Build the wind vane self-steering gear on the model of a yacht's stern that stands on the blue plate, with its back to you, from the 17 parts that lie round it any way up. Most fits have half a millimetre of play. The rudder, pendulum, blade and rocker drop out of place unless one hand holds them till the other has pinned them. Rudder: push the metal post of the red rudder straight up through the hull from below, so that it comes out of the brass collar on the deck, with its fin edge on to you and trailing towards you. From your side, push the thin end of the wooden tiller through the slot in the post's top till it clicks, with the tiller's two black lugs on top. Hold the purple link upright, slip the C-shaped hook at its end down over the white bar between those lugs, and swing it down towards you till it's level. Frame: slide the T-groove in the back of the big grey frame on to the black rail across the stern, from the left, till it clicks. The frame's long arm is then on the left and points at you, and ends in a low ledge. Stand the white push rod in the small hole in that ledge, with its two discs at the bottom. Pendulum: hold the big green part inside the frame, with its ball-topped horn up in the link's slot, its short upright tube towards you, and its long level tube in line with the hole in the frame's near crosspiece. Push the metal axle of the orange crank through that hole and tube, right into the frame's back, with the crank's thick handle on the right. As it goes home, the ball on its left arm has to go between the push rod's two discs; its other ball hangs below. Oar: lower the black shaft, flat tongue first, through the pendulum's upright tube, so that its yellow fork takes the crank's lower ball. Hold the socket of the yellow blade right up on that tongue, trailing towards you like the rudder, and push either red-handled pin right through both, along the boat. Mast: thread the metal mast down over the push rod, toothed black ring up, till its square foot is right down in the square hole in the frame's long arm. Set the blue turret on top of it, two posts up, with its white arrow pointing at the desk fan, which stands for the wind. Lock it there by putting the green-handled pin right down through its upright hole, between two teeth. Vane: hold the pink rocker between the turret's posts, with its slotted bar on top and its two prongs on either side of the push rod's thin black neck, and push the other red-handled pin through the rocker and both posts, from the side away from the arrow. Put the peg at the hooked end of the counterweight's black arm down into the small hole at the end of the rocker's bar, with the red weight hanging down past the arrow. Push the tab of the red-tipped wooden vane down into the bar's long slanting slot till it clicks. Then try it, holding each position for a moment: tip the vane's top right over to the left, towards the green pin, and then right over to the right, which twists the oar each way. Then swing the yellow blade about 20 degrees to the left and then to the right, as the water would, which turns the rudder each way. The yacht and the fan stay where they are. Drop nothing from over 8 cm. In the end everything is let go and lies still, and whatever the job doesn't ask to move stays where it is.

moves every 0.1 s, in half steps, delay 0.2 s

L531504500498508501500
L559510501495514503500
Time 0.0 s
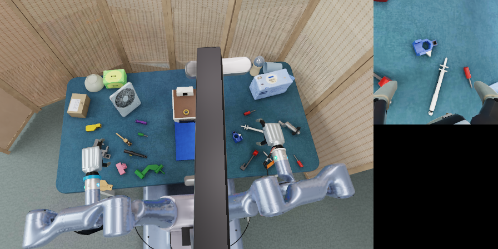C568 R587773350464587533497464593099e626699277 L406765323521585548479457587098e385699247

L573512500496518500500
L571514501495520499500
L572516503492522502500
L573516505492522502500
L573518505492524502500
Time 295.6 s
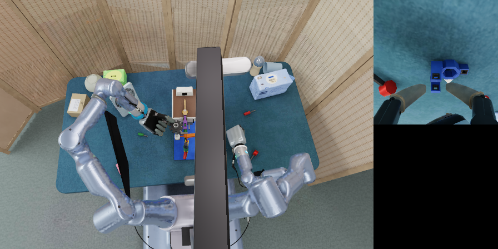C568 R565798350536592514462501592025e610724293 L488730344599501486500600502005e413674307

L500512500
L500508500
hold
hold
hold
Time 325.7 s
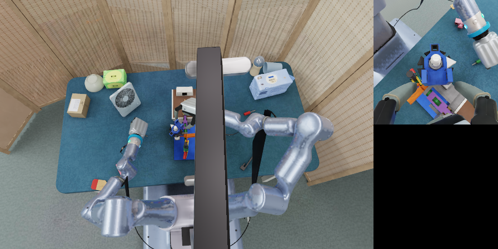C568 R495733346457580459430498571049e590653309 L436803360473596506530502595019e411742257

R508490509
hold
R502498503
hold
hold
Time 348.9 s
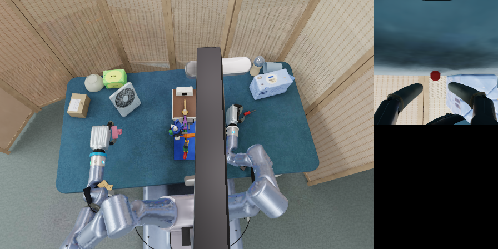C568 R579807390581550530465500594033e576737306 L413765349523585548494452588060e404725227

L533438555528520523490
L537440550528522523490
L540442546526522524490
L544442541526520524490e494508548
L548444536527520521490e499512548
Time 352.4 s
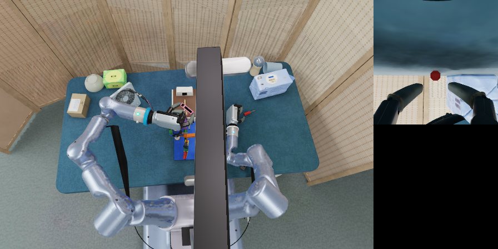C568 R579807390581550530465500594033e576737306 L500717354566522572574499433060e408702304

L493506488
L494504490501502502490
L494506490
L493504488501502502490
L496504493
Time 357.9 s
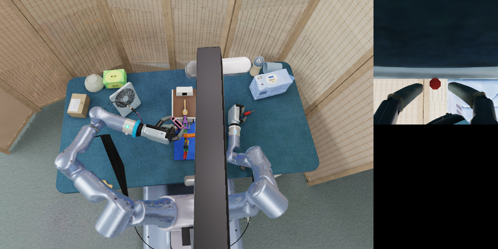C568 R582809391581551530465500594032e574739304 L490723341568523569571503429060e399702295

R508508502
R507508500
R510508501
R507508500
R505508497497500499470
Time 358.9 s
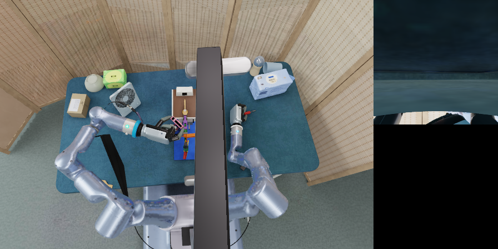C568 R585811393581551531465499594014e573740303 L490723341568523569571503429060e399702295

R501506497
R501506497
R499504498
R499504498
R499504498
R499504498
R499504498
R499504498
R499504498
R499504498
R499504498
R499504498
R491478489499498503492
R483452480500494504492
R471422471505486511492
R470398469510480513492
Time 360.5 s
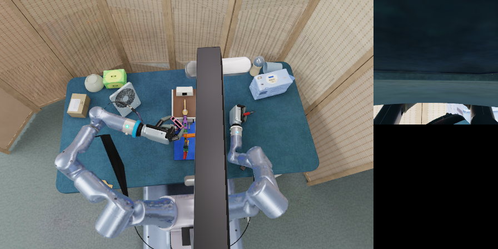C568 R582810390579553531463501593014e577738304 L490723341568523569571503429060e399702295

R463402462511474514492
R462410460512470516492e579450487
R464422461511470519492e572456480
R467428464510470520492
R468434466510468517492
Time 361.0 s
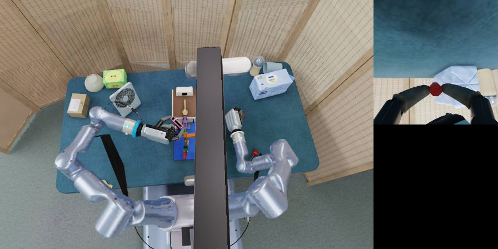C568 R571794380564561546446493584014e596725307 L490723341568523569571503429060e399702295

R468440466510468517492
R469444468510468517492
R468444470511468519492
R471446471511468519492e527476483
R470448469511468519492e523480484
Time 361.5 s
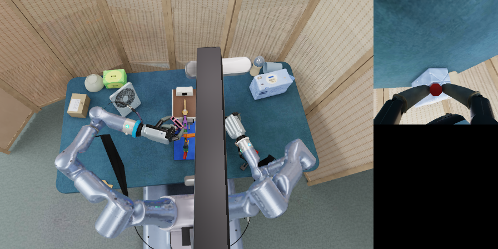C568 R560780368532570564427475563014e607715304 L490723341568523569571503429060e399702295

R471450471512468516492
R469448472513468518492
R468448470511468519492
R465450470511468519492
R465450470512466521492
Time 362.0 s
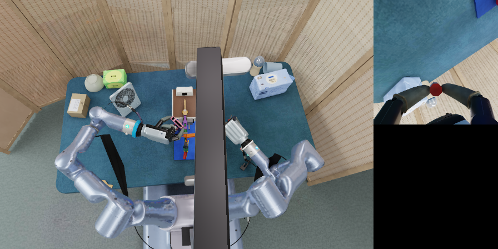C568 R550770359499569572419457540014e611711302 L490723341568523569571503429060e399702295

R465450470512466521492
R461450467512466521492
R459450464511466522492
R459450464511466522492e490514503
R458450462511466522492e489518505
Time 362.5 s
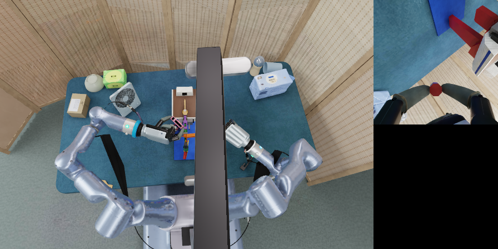C568 R542761352469563571420442516014e610711303 L490723341568523569571503429060e399702295

R461448463512468523492
R457446460510466524492
R453444458510466524492
R452444456510466524492
R449442454510466524492e477518512
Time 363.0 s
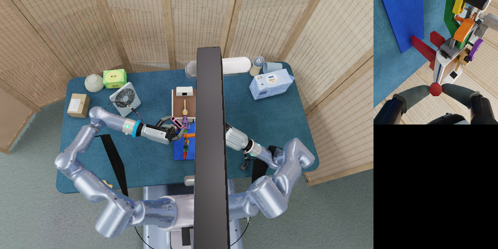C568 R531750341436549559433427489014e605716305 L490723341568523569571503429060e399702295

R444438454510466524492e476516510
R438436456511468522492
R434434456510468520492
R438444467506476517492
R446456481506484513492e475508513
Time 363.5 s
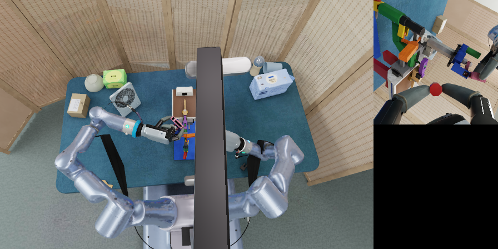C568 R516736331415533540453417469014e598719309 L490723341568523569571503429060e399702295

R471474492504490507492e489508502
R492486495503496505492
R502494496
R502494496
R502492496
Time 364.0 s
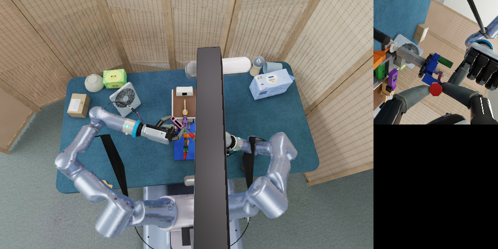C568 R507730328409527532462415464014e594720312 L490723341568523569571503429060e399702295

R504492495
R502494496
R502496499
hold
hold
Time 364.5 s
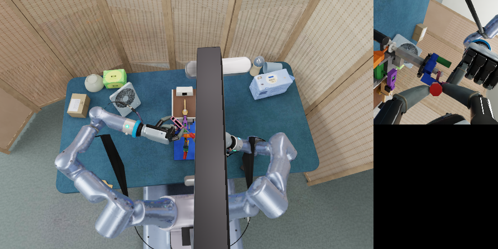C568 R508730327409526532463415463014e594720312 L490723341568523569571503429060e399702295

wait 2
R497502502503500498492 L501500502
R492504502506500499492
R491504505
R490502506
R490500506
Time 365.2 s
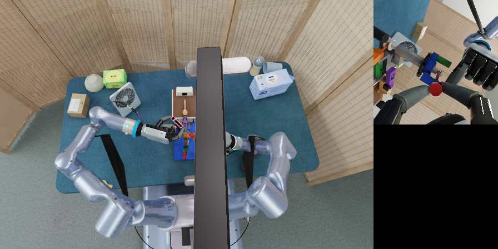C568 R507730328409525533462416460014e593720313 L490723341568523569571503429060e399702295

R491500508e500512493
R491502508e502512492
R492502510
R496502505
R497502502
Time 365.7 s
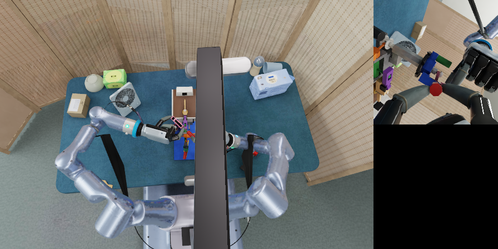C568 R505730330409525533463416460014e592721312 L490723341568523569571503429060e399702295

hold
hold
R494502506
R491502508502502499492
R492502507
R492502510
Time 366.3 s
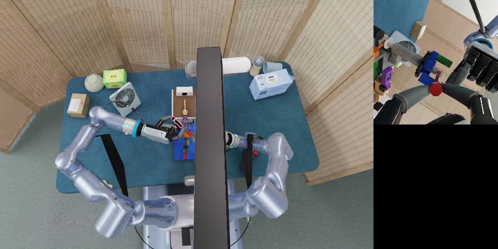C568 R504730331409525533463416460014e591722312 L490723341568523569571503429060e399702295

R488500512
R490500511
R496502505e499510494
Re500510493
hold
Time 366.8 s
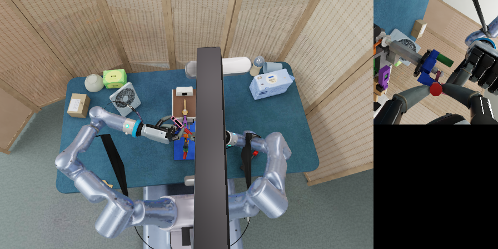C568 R502730332409525533462417459014e590722313 L490723341568523569571503429060e399702295

hold
hold
R494500506502500499492
R489500509502500496492
R491500508
R492500507
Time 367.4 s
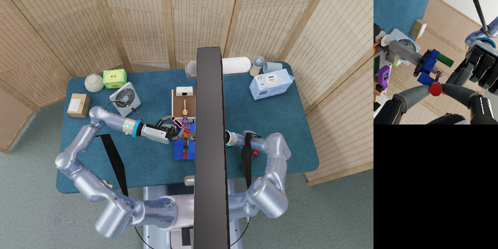C568 R502730333409525534462417459014e590723313 L490723341568523569571503429060e399702295

R489500509
R491500508
R491500508
R491500508
R494500506
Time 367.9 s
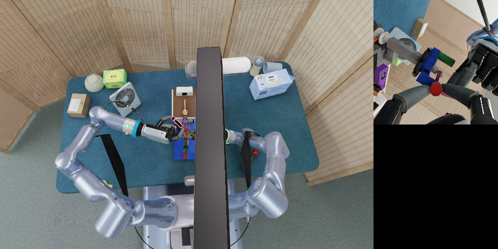C568 R500730335410526534461418458014e588722314 L490723341568523569571503429060e399702295

R497502502
hold
hold
hold
hold
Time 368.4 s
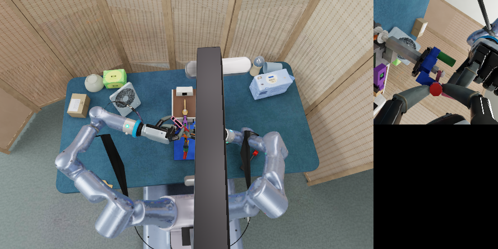C568 R499730335409526534461418458014e587723314 L490723341568523569571503429060e399702295

R498500501502500499515 L500500500500500500516
R498500501502500499515 L500500500500500500516
R498500501502500499511 L500500500500500500513
hold
hold
hold
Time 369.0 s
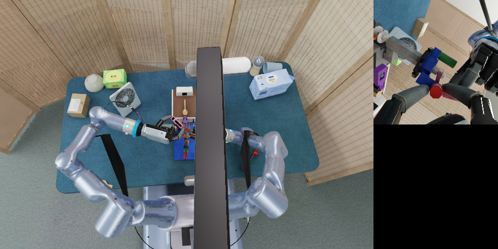C568 R499730336410526534460418458017e588722314 L490723341568523569571503429061e399702295

R510494497 L494498494
R516492492 L488496488
R526492489 L481492484
R529494487 L477490481
R521496492 L484492489
R516498492 L485494490
R518498491 L487494489
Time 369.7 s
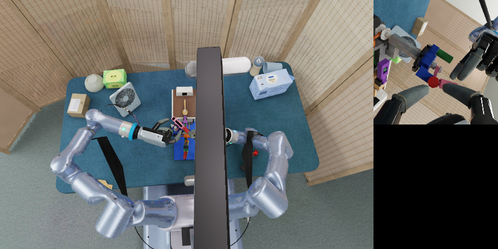C568 R503728334410526534461419457017e591720313 L487722337569523569570503429061e396701291

R518496491 L487494489
R515496493e518504487 L488494491
R515498493e517506485 L489494493
R514498496 L489494493
R514498496 L489494493
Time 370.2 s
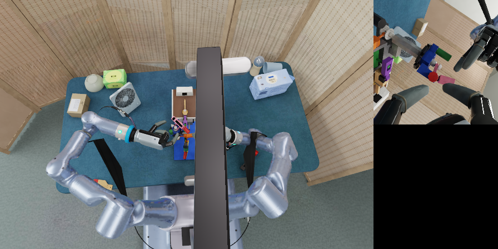C568 R507727332410526534461419457017e595719312 L484721335569523569570503429062e394700288

R510498497 L491496496
R505498497 L495496499
hold
hold
hold
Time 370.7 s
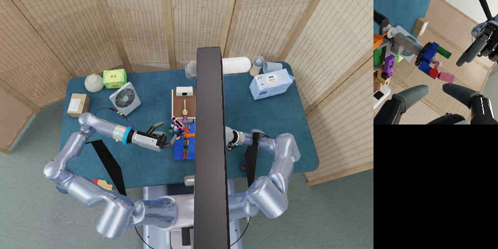C568 R509726332410526534461419457017e597719310 L482720333569523569570503429062e393699287

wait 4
R500502500498500501480
R500500500498500501480
hold
hold
hold
